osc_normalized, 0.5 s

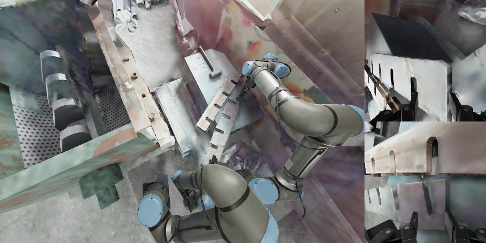R 583 -379 53, -45 42 -79, 57 -55 -62, 45. L 173 -114 9, 62 -45 -64, -55 33 -77, 49. Camera 219 144 895, 26 -9 -96, -12 -99 6

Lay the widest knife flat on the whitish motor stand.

[0.004, -0.005, -0.030, -0.011, 0.027, 0.011, -0.01, -0.011, -0.004, -0.082, -0.046, -0.067, 0.014, -0.13]
